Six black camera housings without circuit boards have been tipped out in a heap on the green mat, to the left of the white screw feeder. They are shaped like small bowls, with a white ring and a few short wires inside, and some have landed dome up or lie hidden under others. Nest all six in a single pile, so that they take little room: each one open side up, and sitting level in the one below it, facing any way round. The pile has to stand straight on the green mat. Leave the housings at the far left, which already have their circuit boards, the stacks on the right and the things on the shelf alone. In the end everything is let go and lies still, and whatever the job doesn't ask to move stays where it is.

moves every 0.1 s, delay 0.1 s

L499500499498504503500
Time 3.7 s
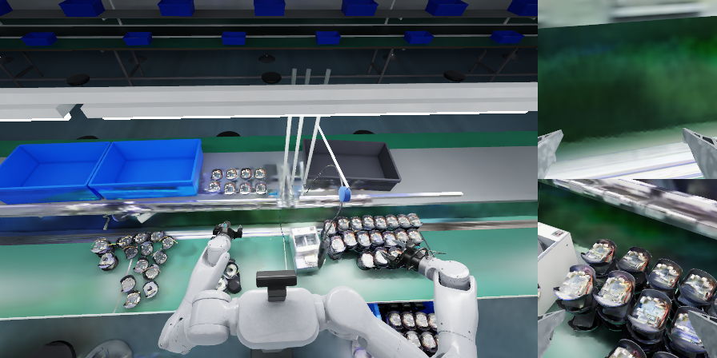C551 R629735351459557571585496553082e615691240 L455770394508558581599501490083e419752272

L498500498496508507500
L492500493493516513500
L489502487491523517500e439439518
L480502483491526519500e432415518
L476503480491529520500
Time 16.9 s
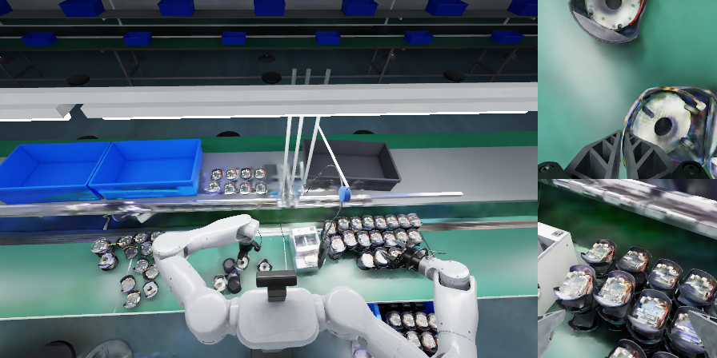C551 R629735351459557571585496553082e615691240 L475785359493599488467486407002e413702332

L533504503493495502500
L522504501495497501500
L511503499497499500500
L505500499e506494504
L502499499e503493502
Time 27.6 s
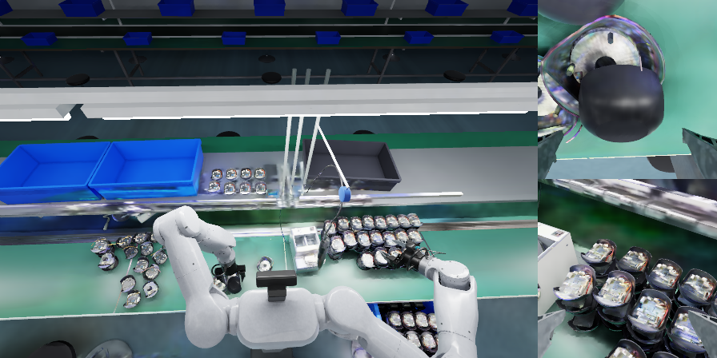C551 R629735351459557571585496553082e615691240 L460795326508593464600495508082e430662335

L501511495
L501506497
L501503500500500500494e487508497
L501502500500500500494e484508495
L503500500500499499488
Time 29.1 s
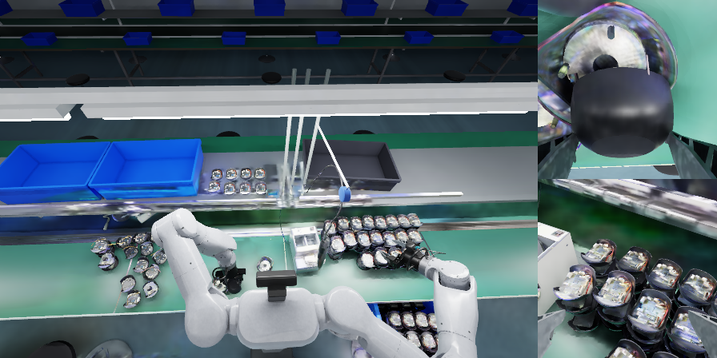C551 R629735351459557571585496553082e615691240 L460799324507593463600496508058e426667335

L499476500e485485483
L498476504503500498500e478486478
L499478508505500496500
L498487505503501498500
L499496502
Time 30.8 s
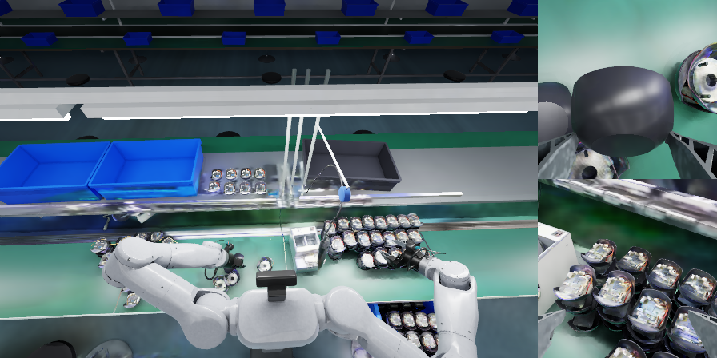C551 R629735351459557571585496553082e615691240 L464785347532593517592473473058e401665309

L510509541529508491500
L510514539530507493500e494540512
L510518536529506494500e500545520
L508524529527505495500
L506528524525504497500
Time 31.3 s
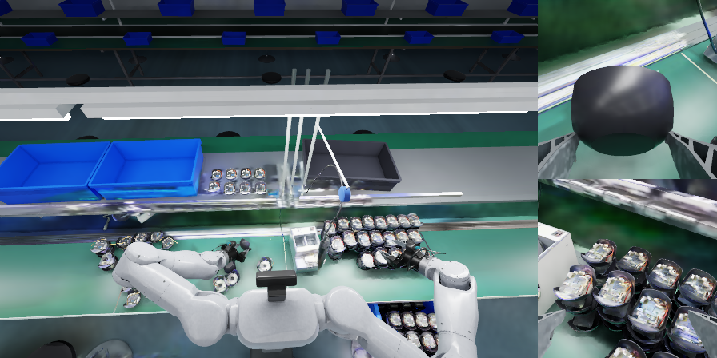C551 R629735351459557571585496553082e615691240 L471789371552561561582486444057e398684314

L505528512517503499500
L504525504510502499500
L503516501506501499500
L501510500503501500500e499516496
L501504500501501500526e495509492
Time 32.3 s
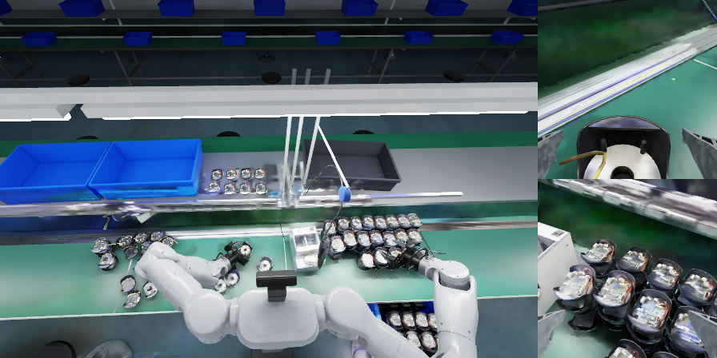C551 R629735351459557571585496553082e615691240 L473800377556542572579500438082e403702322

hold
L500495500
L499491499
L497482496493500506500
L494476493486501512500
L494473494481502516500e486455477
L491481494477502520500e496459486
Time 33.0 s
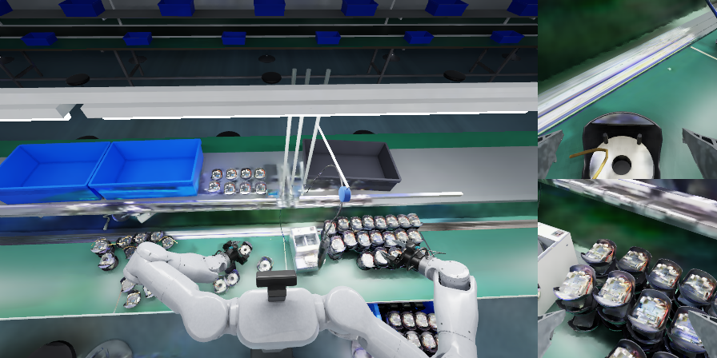C551 R629735351459557571585496553082e615691240 L471795373550560562578500437082e400691318

L495485497478502518500
L498490499480503517500
L501496501487503512500
L502499504492503508500
L501502501496502504500
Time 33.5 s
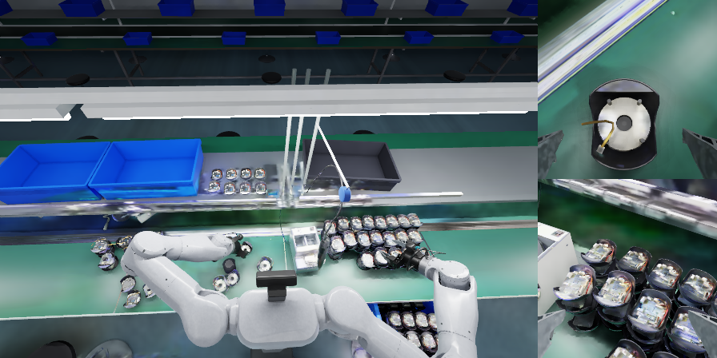C551 R629735351459557571585496553082e615691240 L468792371529589534576500435082e403676320

L501500502
hold
hold
L503502503
L506503506
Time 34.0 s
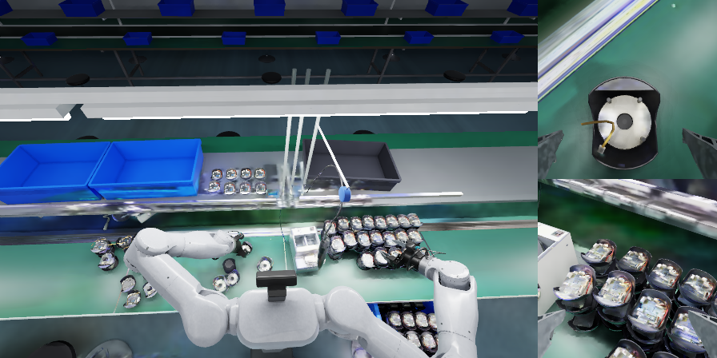C551 R629735351459557571585496553082e615691240 L468792371528590532575500434082e405675322

L509510510
L511517512500501500500
L509520509
L508519507
L507517505
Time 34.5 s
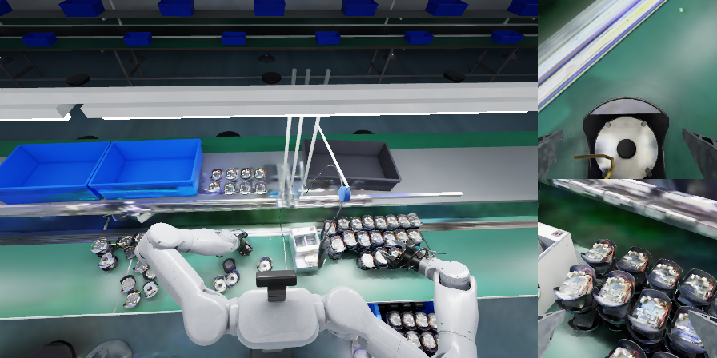C551 R629735351459557571585496553082e615691240 L471798376528590532575500434082e410679328

L506515505
L504511503
L503507502
L502503501499500500494
L502501501499500500494e498504499
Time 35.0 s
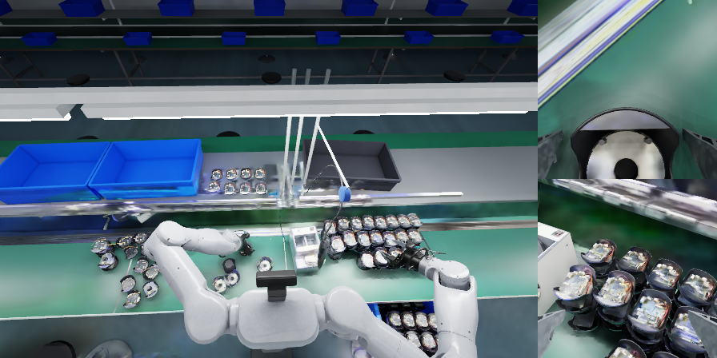C551 R629735351459557571585496553082e615691240 L474804378528591532575500434081e414684333

L501500501500500500488e497504498
L500500500500500500488
L500500500500500500488
L500500500500500500488
L500500500500500500488
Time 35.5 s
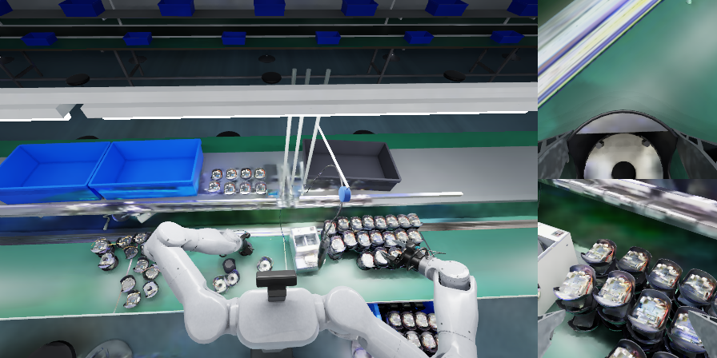C551 R629735351459557571585496553082e615691240 L474805378528591531575500433066e413685332

L500500500500500500494
L500495500500500500494
L500491500500500500494
L500478500500500500504
L501468498
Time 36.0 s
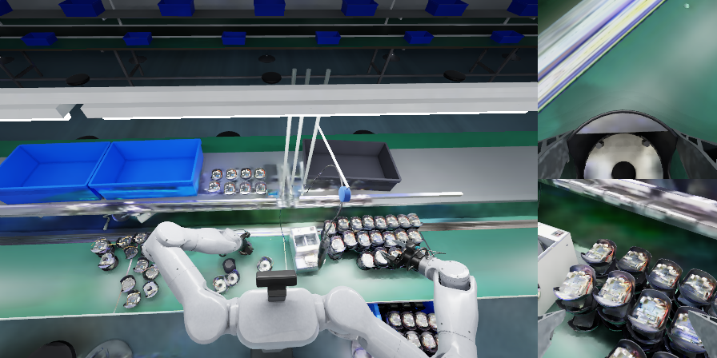C551 R629735351459557571585496553082e615691240 L474803378528591531575500433066e413684332

L508463482
L514463464e479488475
L520471449e479496476
L524476448
L525484449
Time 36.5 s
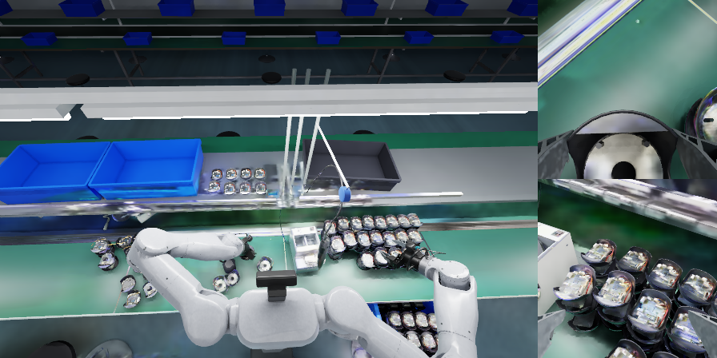C551 R629735351459557571585496553082e615691240 L479786363527591532575501434066e406677323

L525488455
L520495470e503508506
L517500482e505510509
L509502492
L504501496
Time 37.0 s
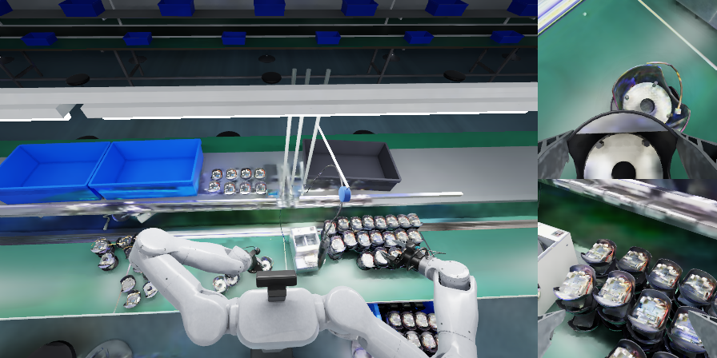C551 R629735351459557571585496553082e615691240 L488783348528591532575500434066e406679324

hold
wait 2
L506500502
L511500505
L520503511
L527506515
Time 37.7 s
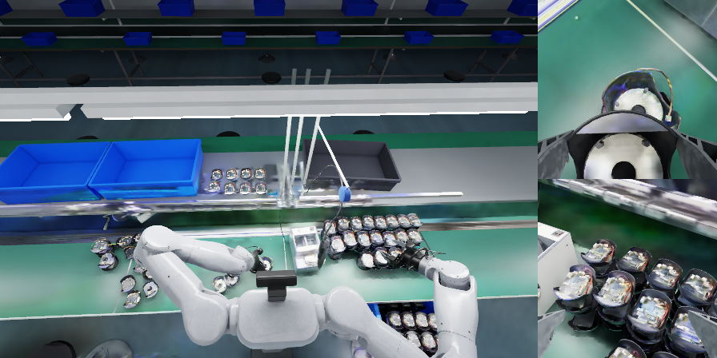C551 R629735351459557571585496553082e615691240 L492783349528591531575500434066e409680327

L525510513
L519513510e517515517
L511516505e510516510
L507515503
L503511501
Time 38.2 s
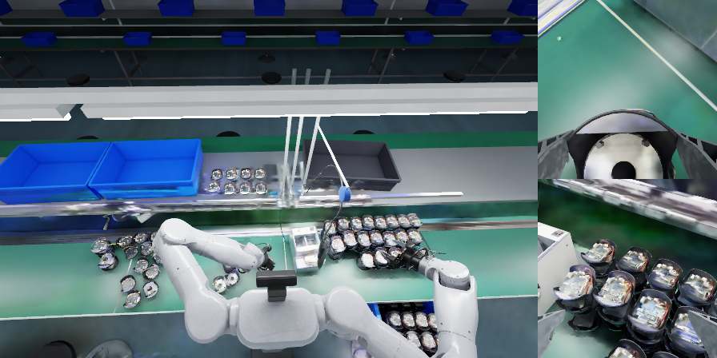C551 R629735351459557571585496553082e615691240 L501789354528591531575500433066e418685336

L501507501
L500504500500500500517
L499502500500500500517
L499501500500500500512
hold
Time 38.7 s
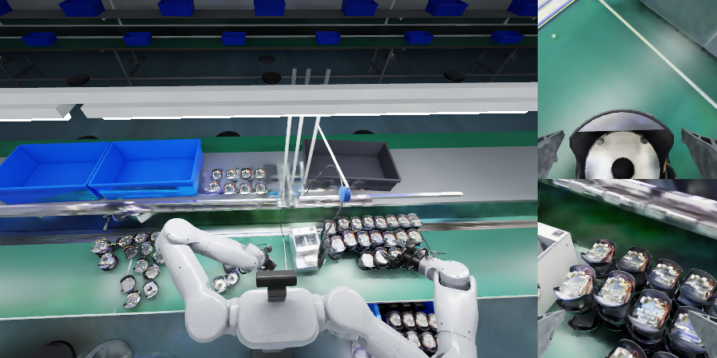C551 R629735351459557571585496553082e615691240 L502791354528591531575500433081e419687337

hold
hold
L500496500
L500491500
L497478499498501502500
L494469498497502505500
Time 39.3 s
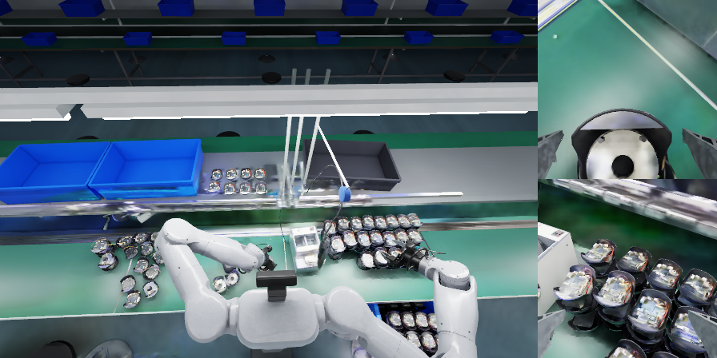C551 R629735351459557571585496553082e615691240 L501789354527591530574500433082e418685336

L475475492494504510500
L456487482489506515500e484483483
L447498479488506517500e481491482
L447503479488506515500
L446508477487506514500
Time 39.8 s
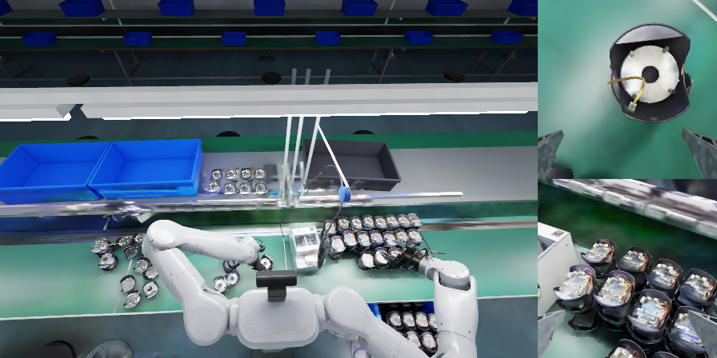C551 R629735351459557571585496553082e615691240 L486782347509599514568504427082e413677331

L446510478487506514500
L451513480488505514500
L456515482488505513500e507493504
L470513487490504509500e515491511
L481510494494503507500
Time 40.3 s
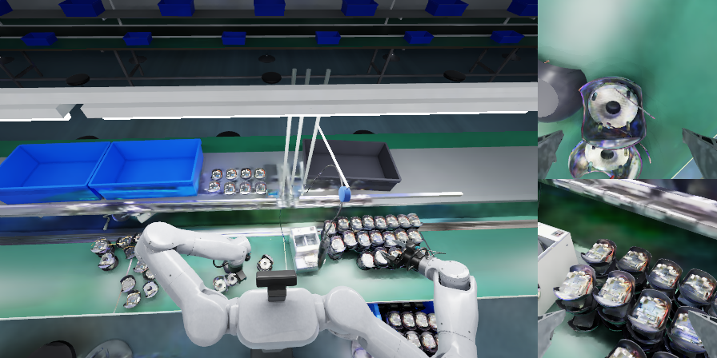C551 R629735351459557571585496553082e615691240 L459788334484598489558500419082e411675328

L492505498497502504500
L498502499e506498505
hold
hold
hold
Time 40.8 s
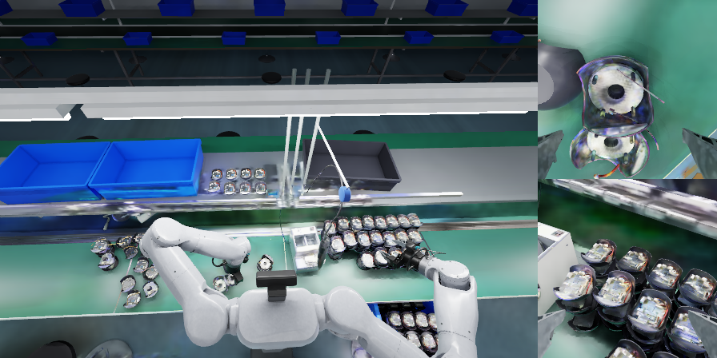C551 R629735351459557571585496553082e615691240 L455790333479597485556499417082e415674331

hold
L498503501500498500500
L495507501500496500500
L493514499500496500500e510497507
L493520497e514498511
L491519497
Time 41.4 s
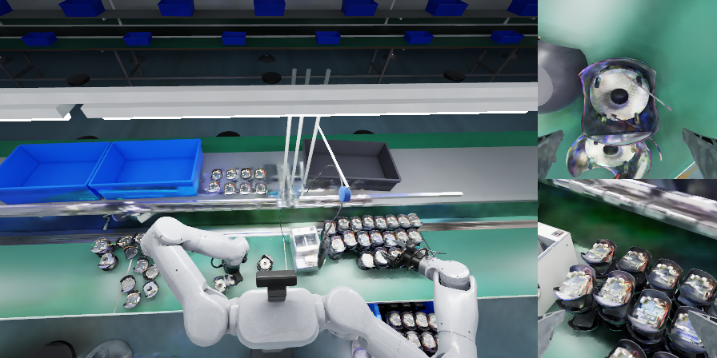C551 R629735351459557571585496553082e615691240 L455793333481597485560499420082e415674331

L494518495
L496517495e512504510
L496515496e515502510
L495510498
L498507498
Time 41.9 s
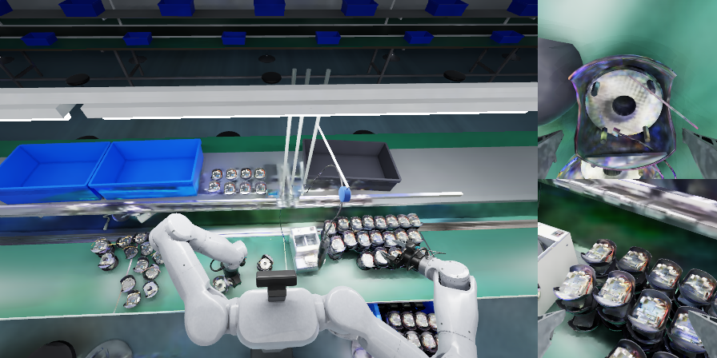C551 R629735351459557571585496553082e615691240 L452803332480597485560500420082e421675336

L499504498500500500494
L499502499500500501494e510495505
L500500499500500501488e510494504
L500499500500500500488
L500500499500500500488
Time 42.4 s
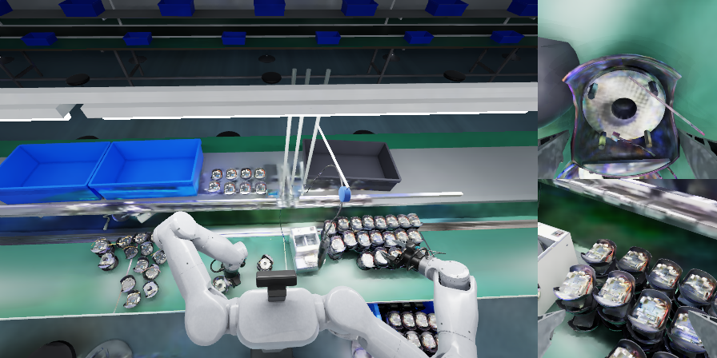C551 R629735351459557571585496553082e615691240 L451804332479597485560500420073e424675338

L500500499500500500488
L500500499499500500488
L500500499499500500494
L500500501500500500494
L500500500500500500494
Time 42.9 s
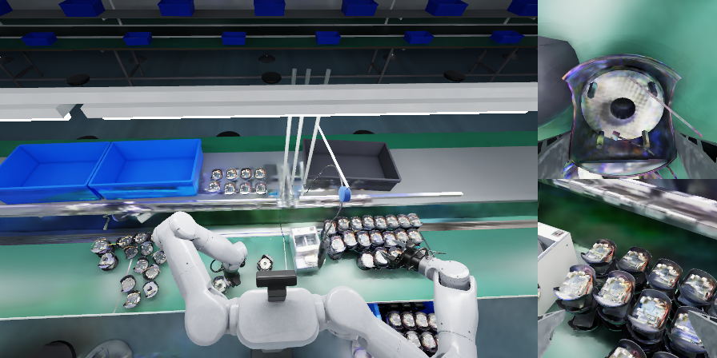C551 R629735351459557571585496553082e615691240 L451804332479597484560500420066e424675338

L500500500500500500504
L500495500
L500490500
L502476501
L504464503
L521459517e518463493
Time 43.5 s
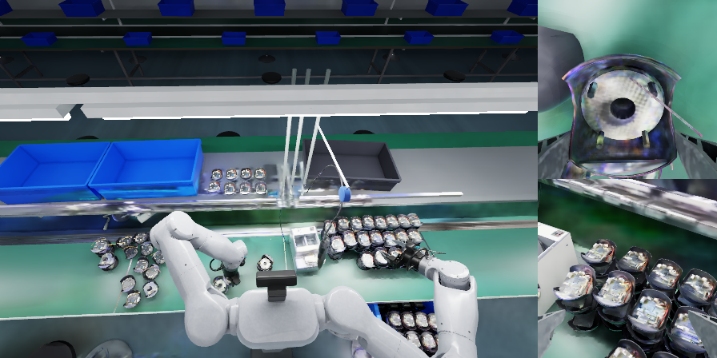C551 R629735351459557571585496553082e615691240 L451799331479596484560500420066e423672336

L537460528e534464501
L545466538
L548471538
L548478534
L546483531e548488506
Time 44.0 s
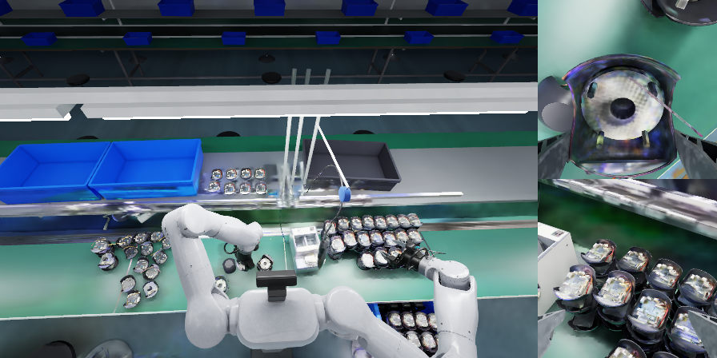C551 R629735351459557571585496553082e615691240 L470780345479596483560499420066e438658336

L535492520e543490503
L522497513
L510500504
L504500501e507498499
Le504497499
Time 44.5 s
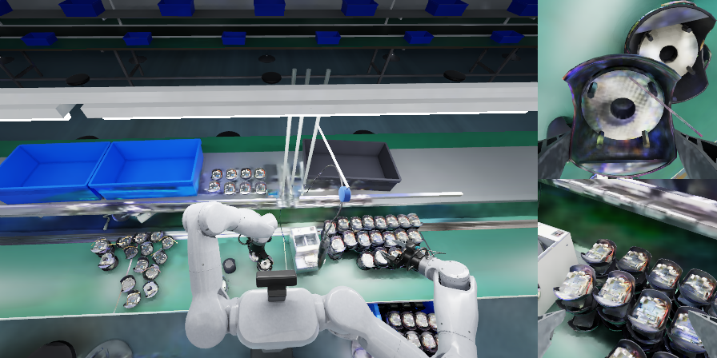C551 R629735351459557571585496553082e615691240 L483777352479597485560500420066e453655338

hold
hold
hold
L505499498
L509500496
L517503493
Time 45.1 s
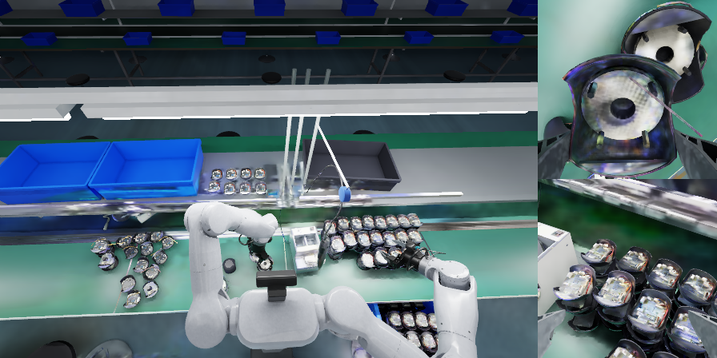C551 R629735351459557571585496553082e615691240 L484777352479597484560500420066e454655338

L522506490e533495496
L520510491e534498497
L512513494
L506514496
L503513497
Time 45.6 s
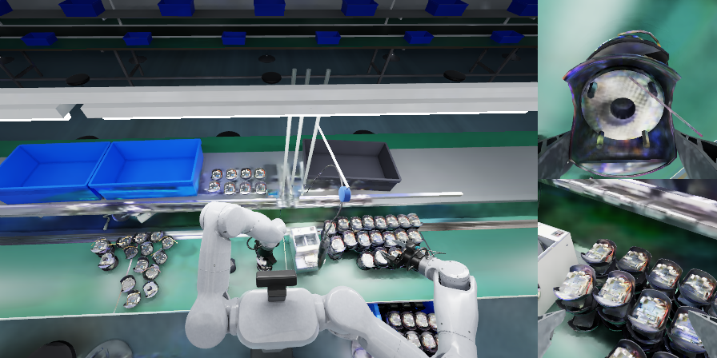C551 R629735351459557571585496553082e615691240 L493782348480597485560500420066e467655338

L501510499
L501507499e509501499
L500503499500499500517e508499498
L499501500500500500517
L499500500500500500512
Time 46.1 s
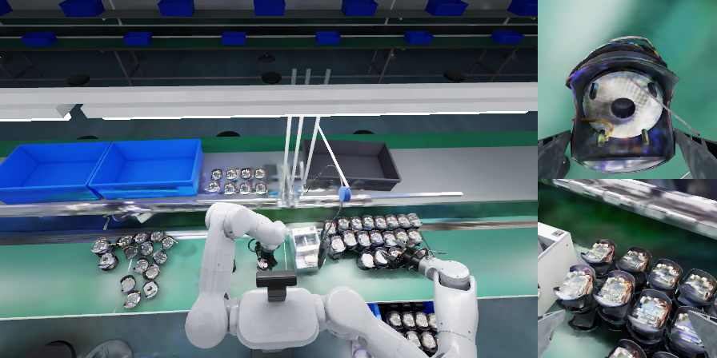C551 R629735351459557571585496553082e615691240 L494785347480597484560500420071e470657338

hold
hold
hold
L500495499
L500490499
L499480500499505498500
